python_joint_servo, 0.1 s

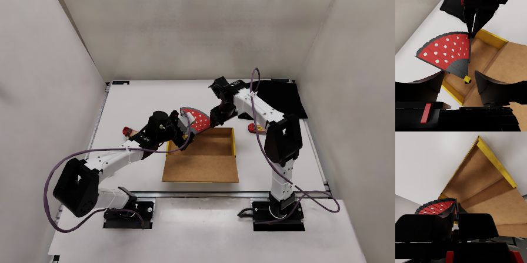R joints 31 113 102 -68 -2 88, 343 -54 150, 16 12 -98, -83 -52 -21, 3. L joints -33 73 42 4 13 18, 302 71 162, 60 -66 -45, -79 -59 -19, 86. Camera -209 2 946, 54 2 -84, 1 -100 -2
right.servo_j([0.536, 1.967, 1.787, -1.187, -0.032, 1.543])
right.gripper.move(0.003)
left.servo_j([-0.577, 1.282, 0.724, 0.069, 0.221, 0.321])
left.gripper.move(0.086)

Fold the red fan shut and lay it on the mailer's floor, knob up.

right.gripper.move(0.000)
left.servo_j([-0.603, 1.373, 0.787, 0.105, 0.196, 0.307])
